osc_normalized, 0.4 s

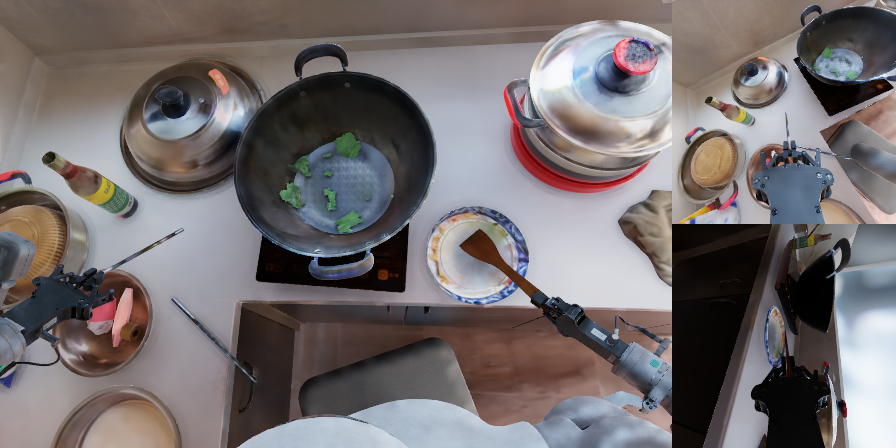R 170 -324 87, 85 46 -27, 26 8 96, 7. L 397 318 272, 56 -39 -73, -67 -73 -13, 6. Camera 138 -55 873, 33 1 -94, -31 -94 -12

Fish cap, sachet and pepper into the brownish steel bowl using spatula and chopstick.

[0.000, 0.000, 0.000, 0.000, 0.000, 0.000, 1.00, 0.118, -0.155, -0.123, -0.069, -0.057, -0.033, 1.00]
